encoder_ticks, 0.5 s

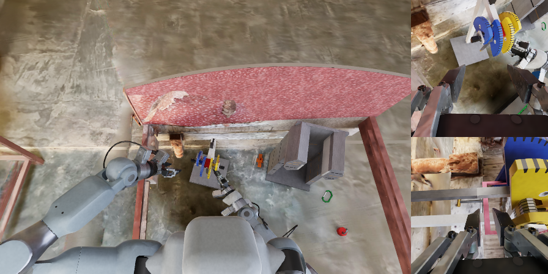R joints -83 61 -2 108 -77 -5 15, 413 -18 336, 86 52 0, 0 0 100, 19. L joints 64 27 -32 -131 -125 40 2, 361 158 527, 28 -50 -82, -56 -78 28, 59. Camera 53 30 1549, 40 -1 -91, -1 -100 0
1107,2740,2031,3275,1169,1985,2223,19,2781,2356,1689,561,624,2505,2075,59

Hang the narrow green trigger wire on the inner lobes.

1056,2707,2046,3300,1175,1980,2255,20,2583,2414,1962,603,787,2472,2299,60
